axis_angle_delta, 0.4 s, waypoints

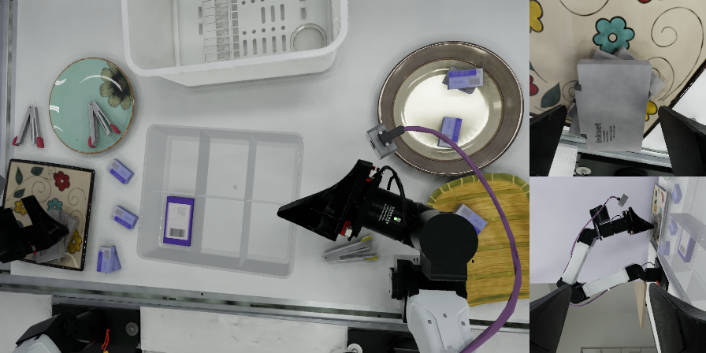R 268 -133 190, 36 93 0, -1 1 -100, 79. L 189 393 55, 27 9 -96, 26 -96 -1, 91. Camera 298 -197 707, 2 20 -98, 1 -98 -20

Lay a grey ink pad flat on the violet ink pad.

right position: 0.0 0.0 0.0; rotation: 0.00 -0.46 0.89 0.1; gripper: 7.9
left position: 0.0 0.0 0.0; gripper: 5.1
